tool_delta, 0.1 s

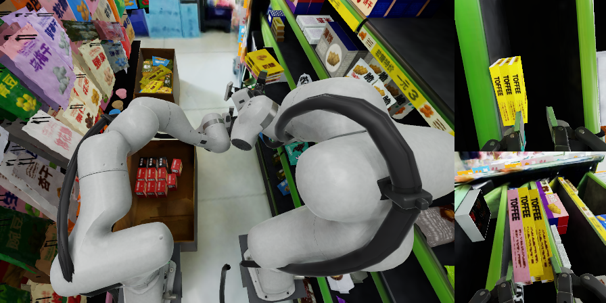R 178 560 718, 29 0 96, 1 -100 0, 48. L 232 834 726, 94 2 34, 1 -100 1, 36. Camera 1383, 5 84 55, 100 -6 0

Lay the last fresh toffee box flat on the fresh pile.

R486470496499497500462 L507502465501498500499
